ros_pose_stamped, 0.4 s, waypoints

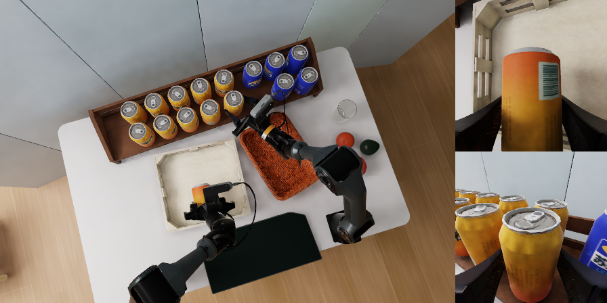R 485 -69 132, 83 53 -18, 53 -85 0, 66. L 196 124 90, 38 24 -89, -6 -96 -28, 66. Camera 187 45 1152, 14 -4 -99, -28 -96 0
right_pose: {position: {x: 0.4849, y: -0.0686, z: 0.1322}, orientation: {x: -0.736, y: -0.215, z: -0.617, w: 0.177}}
right_gripper: {position: 0.0658}
left_pose: {position: {x: 0.1963, y: 0.1241, z: 0.0901}, orientation: {x: -0.971, y: 0.058, z: -0.189, w: 0.133}}
left_gripper: {position: 0.0658}

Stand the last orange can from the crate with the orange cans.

right_pose: {position: {x: 0.4850, y: -0.0686, z: 0.1266}, orientation: {x: -0.735, y: -0.214, z: -0.618, w: 0.178}}
right_gripper: {position: 0.0761}
left_pose: {position: {x: 0.2024, y: 0.1529, z: 0.0867}, orientation: {x: -0.982, y: -0.106, z: -0.096, w: 0.127}}
left_gripper: {position: 0.0244}
